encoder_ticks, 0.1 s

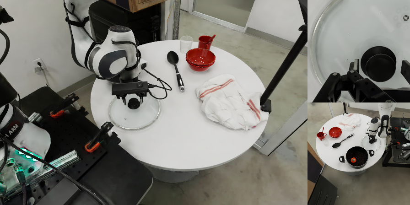R joints 2 45 -3 -141 -1 184 -42, 403 -13 49, -1 0 -100, -68 74 0, 70. Camera 66 -430 648, 49 43 -76, 62 -78 -4
2068,2555,2015,441,2034,4143,1574,70

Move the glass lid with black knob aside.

2068,2555,2015,440,2033,4144,1573,70
